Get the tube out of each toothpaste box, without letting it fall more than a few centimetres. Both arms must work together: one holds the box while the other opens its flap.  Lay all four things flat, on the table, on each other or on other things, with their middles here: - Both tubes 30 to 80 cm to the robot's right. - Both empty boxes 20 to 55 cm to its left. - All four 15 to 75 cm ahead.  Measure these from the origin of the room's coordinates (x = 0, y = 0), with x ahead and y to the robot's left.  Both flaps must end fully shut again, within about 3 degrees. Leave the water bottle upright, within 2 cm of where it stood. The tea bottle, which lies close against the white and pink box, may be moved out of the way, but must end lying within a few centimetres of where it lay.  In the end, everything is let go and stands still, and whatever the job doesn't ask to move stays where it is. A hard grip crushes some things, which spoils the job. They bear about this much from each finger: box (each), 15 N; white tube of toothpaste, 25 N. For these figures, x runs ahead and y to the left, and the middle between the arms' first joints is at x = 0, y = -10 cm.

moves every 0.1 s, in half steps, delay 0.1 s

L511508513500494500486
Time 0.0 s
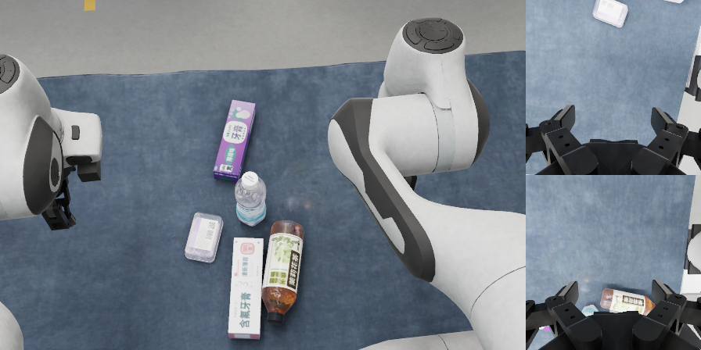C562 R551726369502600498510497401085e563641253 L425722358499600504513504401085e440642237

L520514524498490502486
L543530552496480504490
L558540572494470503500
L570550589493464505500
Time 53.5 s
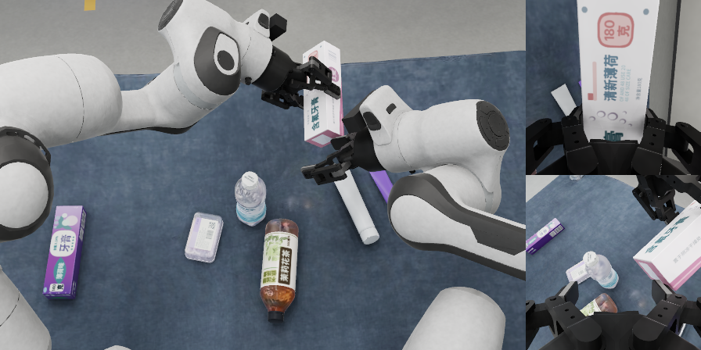C562 R524739384438574526561525575085e625668273 L530741415576565495564424495055e419657329

R502498498
R505494492e511520485
R518478482492492501500e524546474
R528464476484486501500
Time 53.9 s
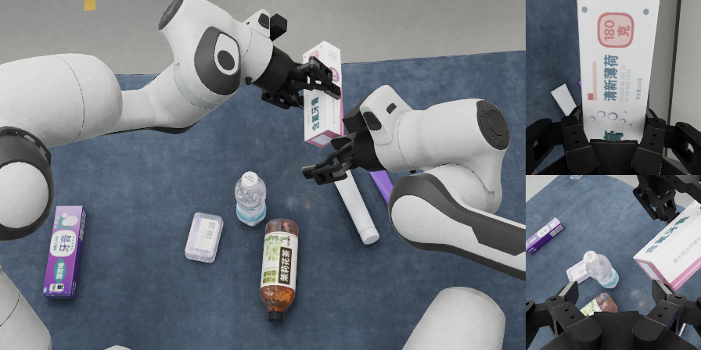C562 R524738383437574525560526576085e626669273 L530741415576565494564424495055e419657329

R536460483476480500500
R529464491476480498500
R508480497486488499500
R500490502
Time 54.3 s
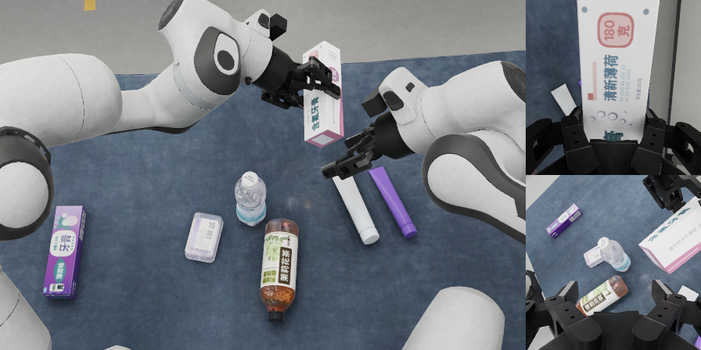C562 R531732379436576507552536578085e630677271 L530741415576565494564424495055e419657329

R498504496
R500504496
hold
hold
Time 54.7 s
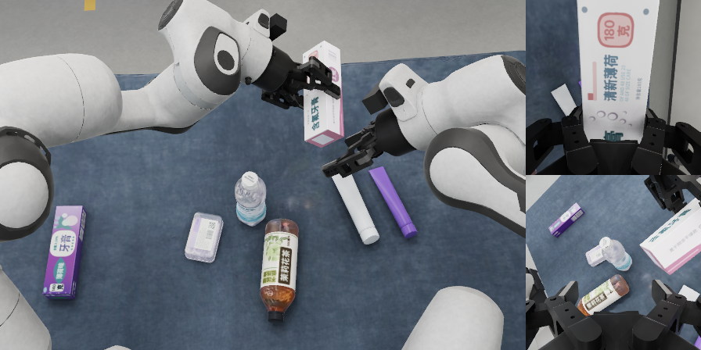C562 R531731379436576506551536578085e631677272 L530741415576565494564424495055e419657329

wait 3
R514488503498500502500 L496502500
R528478507496502502500 L490502501
R559452511494504501500 L460508500501500506500
R577436511494506499500 L436512500501500512500
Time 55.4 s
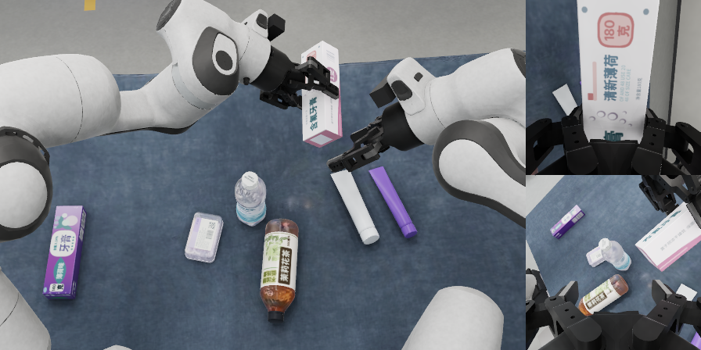C562 R534728381435576506552538576085e631678271 L528742416576565495565424495055e419657328

R591424512494508499500 L398520497498500520500
R591426512492508499500 L384524497498498522500
R569442510494506501500 L374528497498498522500
R551454509494504501500 L376528497498500522500
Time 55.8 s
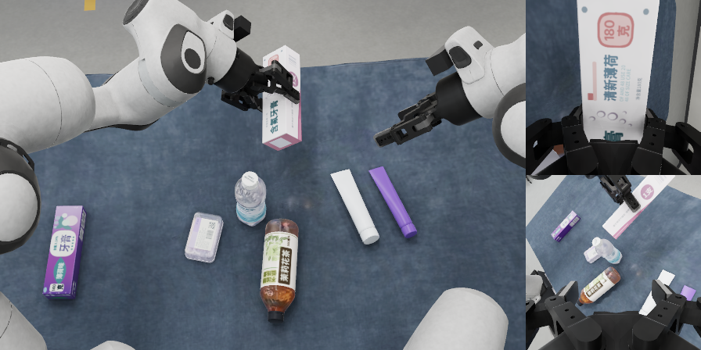C562 R552714384436576507557541571085e630679266 L507746416567574495574433496055e417652322

R522478502 L378528497498500524500e513474469
R508492499 L376528499498500524500e517478471
L378530497498500524500
L380532497498500522500
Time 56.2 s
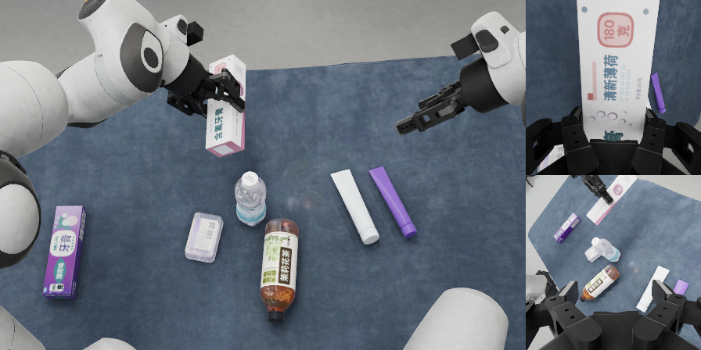C562 R557710384435576506557543570085e630679266 L482751415554584495584446497055e417647316

L375534501498498522500
L376534499498498522500
L378534499498500524500
L380536499498500524500
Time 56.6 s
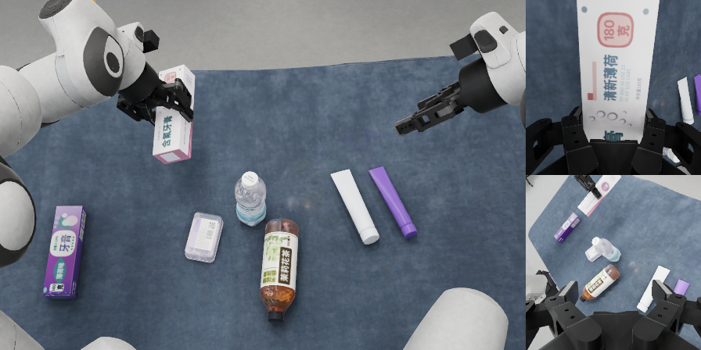C562 R557710384435576506557543570085e630678266 L456759415541591494591459499055e416646314

L377538501498500522500
L379540501498498522500e495508510
L383546501498500522500e495512516
L383548503498500524500
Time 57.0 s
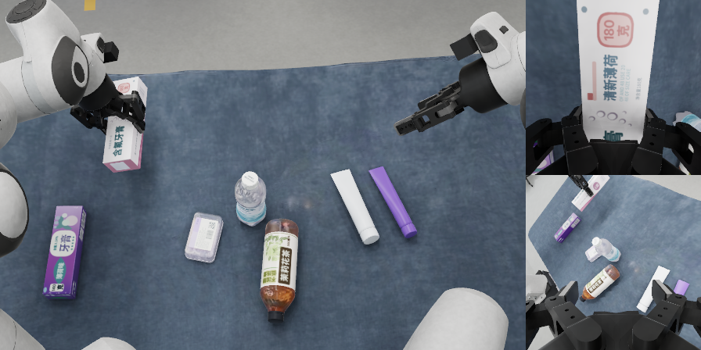C562 R557710384435576506557543570085e630678266 L430767414526596493597474500055e413648315

L387554504498498524500
L385560504498498524500
L403570503500500522500
L419574505500500520500
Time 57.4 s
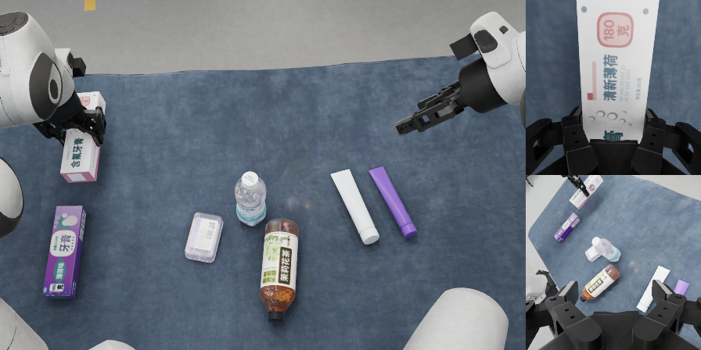C562 R557710384435576506557543570085e630678266 L407779414510599492599490501055e409652319

L447570505499498516500
L465560505499498512500
L485538507499500506500
L494524503
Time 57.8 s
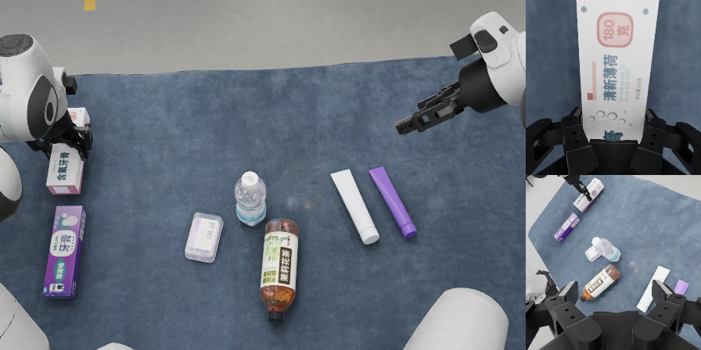C562 R557710384435576506557543570085e630678266 L398792414502600492600498501055e406659325

L494514501e507506511
L496510504e509504509
L500504504
hold
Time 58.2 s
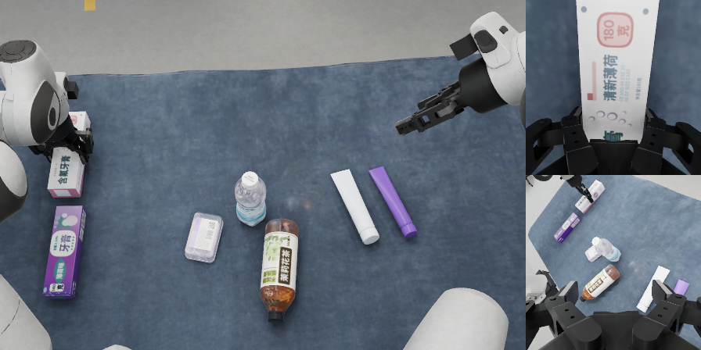C562 R557710384435576506557543570085e630678266 L397795414501600492600499501055e406660327

L496500502
L496500502
hold
hold
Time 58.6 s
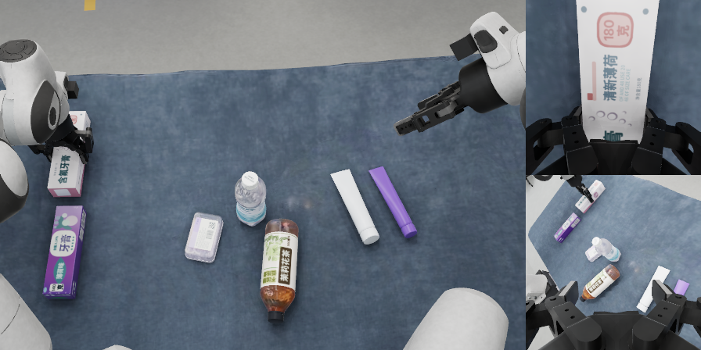C562 R557710384435576506557543570085e630678266 L397795415501600492600499501055e407660327

hold
L500498500500500502518
L500498500500500502518
L500484500500500500515
L498468502500500500505
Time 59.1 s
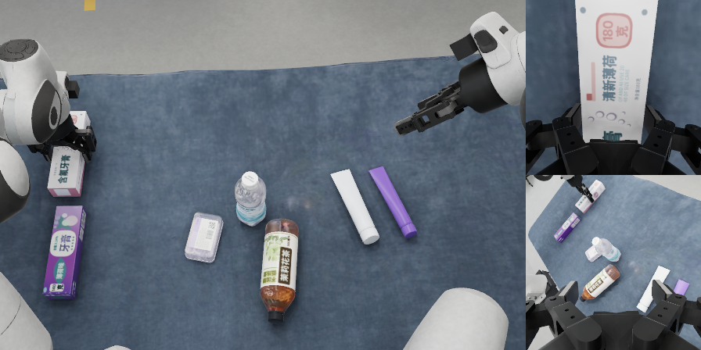C562 R557710384435576506557543570085e630678266 L397795415500600492600500501071e407660327

L500436502
L502416502
L504406500
L502410498
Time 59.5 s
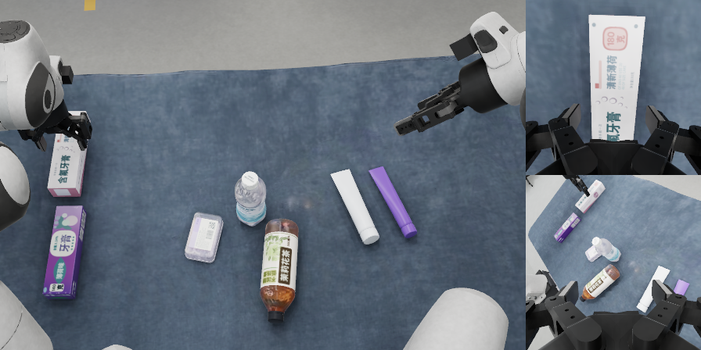C562 R557710384435576506557543570085e630678266 L397782416500600492600500501073e410655322

L502436498
L502454498
L502482498
L500496498
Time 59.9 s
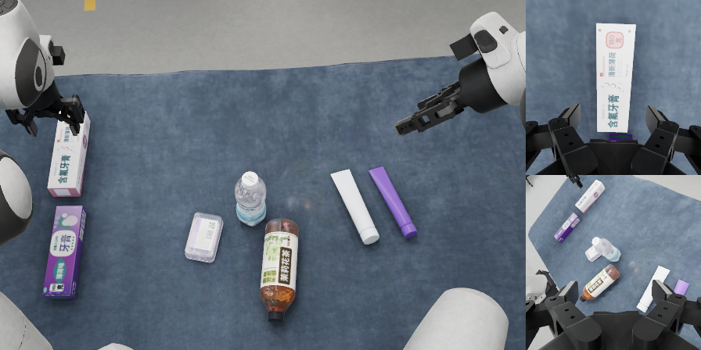C562 R557710384435576506557543570085e630678266 L397769416500600492600500501073e413650317

hold
hold
hold
hold
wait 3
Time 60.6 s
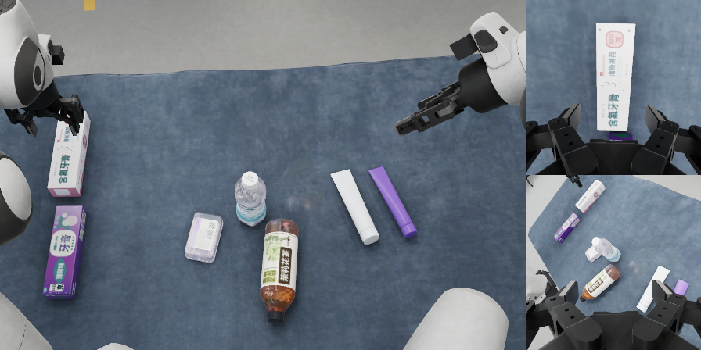C562 R557710384435576506557543570085e630678266 L397769416500600492600500501073e413650317

hold
hold
hold
hold
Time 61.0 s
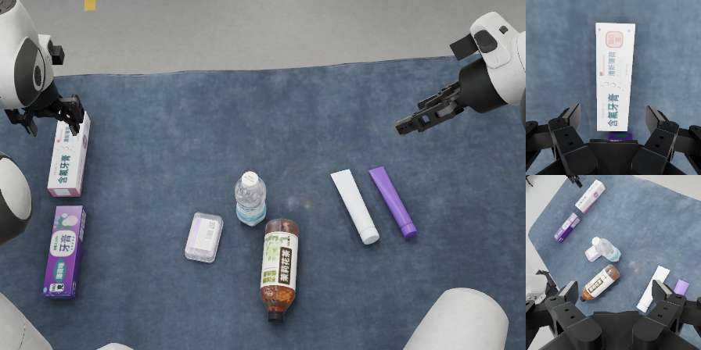C562 R557710384435576506557543570085e630678266 L397769416500600492600500501073e413650317

hold
hold
hold
hold
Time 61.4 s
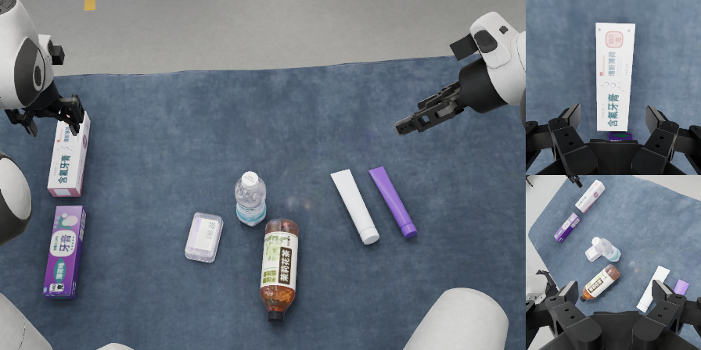C562 R557710384435576506557543570085e630678266 L397769416501600492600500501073e412650317

done
